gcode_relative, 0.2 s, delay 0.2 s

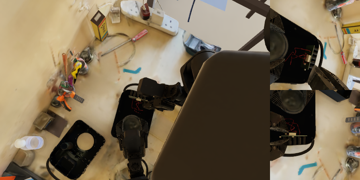R 203 -111 93, 44 12 -89, 26 -96 0, 16. L 212 -19 47, 43 -61 -66, -82 -58 0, 59. Camera 167 32 995, 9 -17 -98, -87 -50 0

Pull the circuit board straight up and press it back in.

T1 G91 G1 X0.0 Y0.1 Z-0.3 A0.0 B0.0 C0.0 S15.4
T2 G91 G1 X0.0 Y0.0 Z0.0 A0.0 B0.0 C0.0 S58.8
